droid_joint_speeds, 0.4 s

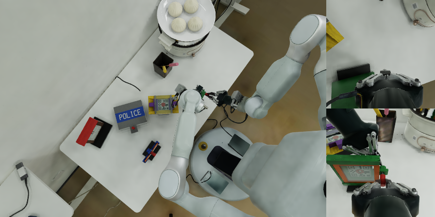R joints -159 -41 63 124 96 31 59, 391 -202 79, 70 5 -71, 6 -100 0, 14. L joints 1 -79 56 -75 -149 23 -51, 443 -193 82, 0 -49 -87, 0 -87 49, 0. Camera 434 161 1176, 10 -13 -99, -80 -60 0

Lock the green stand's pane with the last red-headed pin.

[0.02, -0.01, 0.03, -0.04, 0.06, -0.03, -0.04, 1.00, 0.00, 0.00, 0.00, 0.00, 0.00, 0.00, 0.00, 1.00]
